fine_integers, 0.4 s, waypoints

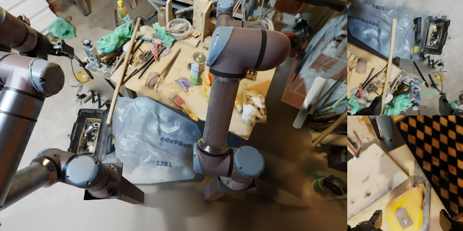R 717 -343 81, 9 -13 -99, -84 -54 -1, 87. L 372 371 426, 47 1 -88, 0 100 1, 88. Camera -177 -30 962, 47 -1 -89, -5 -100 -2
71723,-34302,8116,26910,-14646,2179,8747,37181,37143,42603,-43,26560,101,8756

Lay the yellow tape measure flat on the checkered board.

72459,-33067,7456,27450,-13354,2288,8760,37181,37143,42608,-43,26559,101,8760
